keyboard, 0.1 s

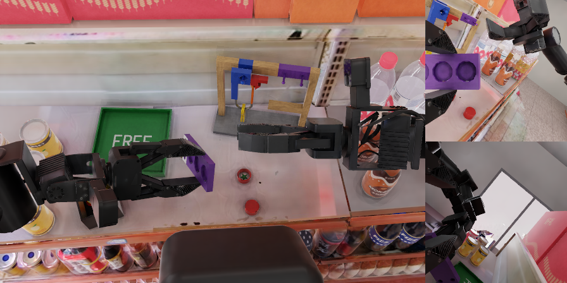R 20 596 340, -100 0 2, 1 77 64, 75. L -54 712 345, 92 31 23, -12 79 -60, 56. Camera 852, -3 87 49, 100 4 0

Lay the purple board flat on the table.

L> a2 f10 w3 k6 q5 j1 x13
